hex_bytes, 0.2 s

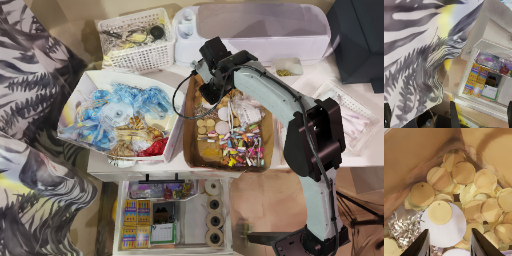R 62 709 419, -17 95 25, 75 -4 66, 35. L -392 459 -16, -18 88 44, 92 0 39, 98. Camera 776, 0 92 39, 100 0 0

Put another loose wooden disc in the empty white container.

7FF7FE7FA7F5809806A74800800800800800800000
